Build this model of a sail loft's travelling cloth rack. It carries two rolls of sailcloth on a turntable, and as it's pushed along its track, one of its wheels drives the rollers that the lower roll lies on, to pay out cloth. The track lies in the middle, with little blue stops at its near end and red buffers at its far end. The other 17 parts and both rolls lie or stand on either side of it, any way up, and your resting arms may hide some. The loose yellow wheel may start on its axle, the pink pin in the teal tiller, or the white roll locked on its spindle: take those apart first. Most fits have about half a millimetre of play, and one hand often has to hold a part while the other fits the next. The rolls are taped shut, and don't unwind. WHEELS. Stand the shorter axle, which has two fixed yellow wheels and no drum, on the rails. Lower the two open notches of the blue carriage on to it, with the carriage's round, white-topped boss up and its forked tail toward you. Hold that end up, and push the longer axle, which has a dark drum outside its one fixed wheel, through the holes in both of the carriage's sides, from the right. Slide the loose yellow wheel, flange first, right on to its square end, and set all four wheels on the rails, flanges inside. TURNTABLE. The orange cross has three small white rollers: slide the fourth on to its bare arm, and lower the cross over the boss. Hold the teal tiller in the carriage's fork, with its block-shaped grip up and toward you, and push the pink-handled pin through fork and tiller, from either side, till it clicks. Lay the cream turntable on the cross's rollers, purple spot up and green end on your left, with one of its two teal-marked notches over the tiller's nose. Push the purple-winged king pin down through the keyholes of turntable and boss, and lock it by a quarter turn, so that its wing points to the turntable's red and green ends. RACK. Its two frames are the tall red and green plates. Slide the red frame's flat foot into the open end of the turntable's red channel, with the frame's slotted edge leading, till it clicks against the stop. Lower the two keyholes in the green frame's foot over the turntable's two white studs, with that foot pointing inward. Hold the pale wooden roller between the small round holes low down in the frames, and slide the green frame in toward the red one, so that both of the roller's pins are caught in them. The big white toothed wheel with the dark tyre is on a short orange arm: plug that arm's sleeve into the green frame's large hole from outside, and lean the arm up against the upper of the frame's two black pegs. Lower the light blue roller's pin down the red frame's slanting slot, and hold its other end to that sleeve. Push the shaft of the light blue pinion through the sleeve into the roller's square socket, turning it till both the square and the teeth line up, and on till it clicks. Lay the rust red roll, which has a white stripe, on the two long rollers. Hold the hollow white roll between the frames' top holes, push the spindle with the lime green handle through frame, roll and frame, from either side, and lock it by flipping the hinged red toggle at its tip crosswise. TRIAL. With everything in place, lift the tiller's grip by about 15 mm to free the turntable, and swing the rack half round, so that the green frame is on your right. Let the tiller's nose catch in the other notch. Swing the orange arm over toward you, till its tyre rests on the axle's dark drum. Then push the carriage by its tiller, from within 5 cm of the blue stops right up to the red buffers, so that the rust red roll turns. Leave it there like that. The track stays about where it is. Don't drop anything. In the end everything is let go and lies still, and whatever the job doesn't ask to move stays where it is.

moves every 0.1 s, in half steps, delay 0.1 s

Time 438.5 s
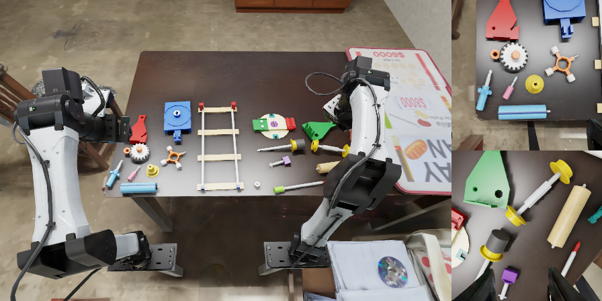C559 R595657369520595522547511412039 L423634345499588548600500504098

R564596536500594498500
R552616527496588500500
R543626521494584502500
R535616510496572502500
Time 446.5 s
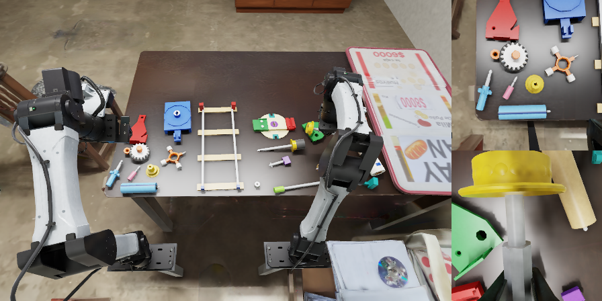C559 R592672373527596506480511403016 L423634345499588548600500504098

R409472514488426507490
R403480522489412509490
R401484526489404509490
R401490526489402509490
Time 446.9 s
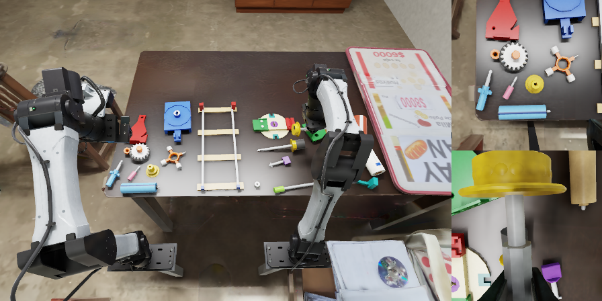C559 R577672375521598508518504402016 L423634345499588548600500504098

R400494528489400509490
R398498529491398509490
R396504529491398509490
R393510525491396509490
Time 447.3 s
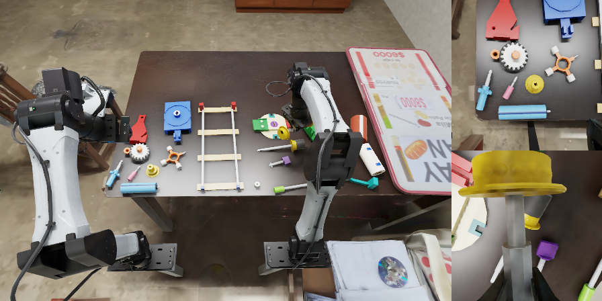C559 R562673377513599509562499422016 L423634345499588548600500504098

R392510527493396510490
R391508525497396510490
R389506525499396512490
R387504521501396512490
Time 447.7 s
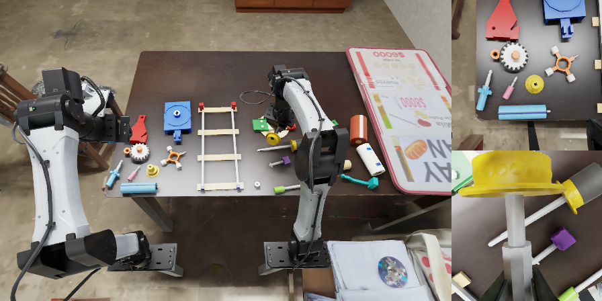C559 R547676378505600506592498462016 L423634345499588548600500504098

R385506517501396512490
R383506514503396512490
R382506510503396512490
R382504506505396514490
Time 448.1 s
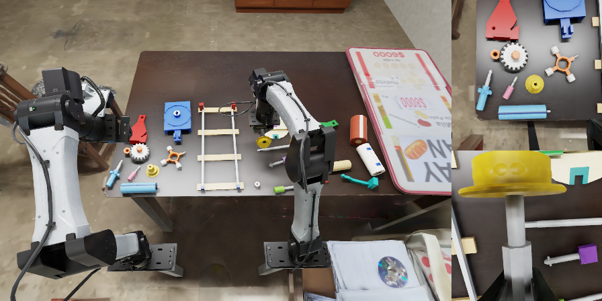C559 R531679376500600503599500511016 L423634345499588548600500504098

R382504502505396514490
R381504496507396516490
R381504492507396516490
R379504488507396518490
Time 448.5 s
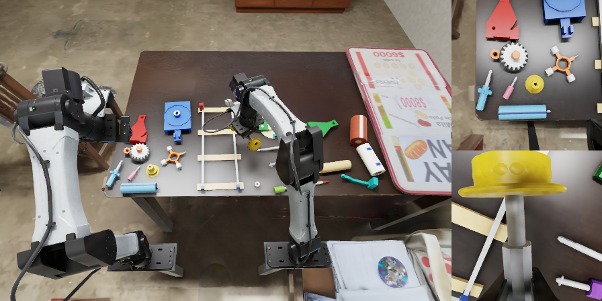C559 R515681373495600501581504558016 L423634345499588548600500504098

R381508482505396518490
R382510479505398520490
R384508479507398522490
R410520500510406525490
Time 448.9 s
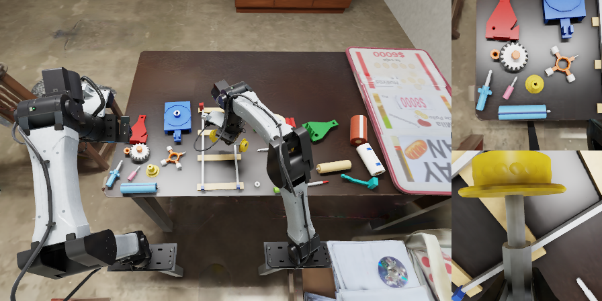C559 R501685367491600496543507590016 L423634345499588548600500504098

R433534518512414529490
R462556536510434529490
R485574543508450528490
R490570537506468524490
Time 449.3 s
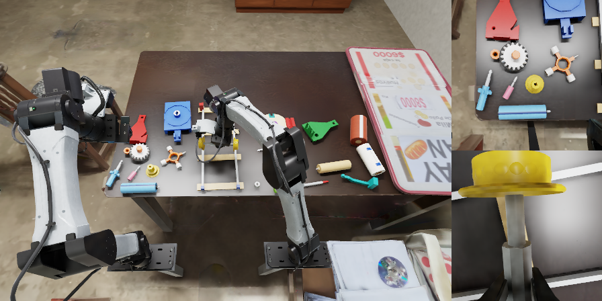C559 R496691369483598495509507599016 L423634345499588548600500504098

R486552529505478520490
R473524520505486518490
R469506516505490516490
R471502510503494514490
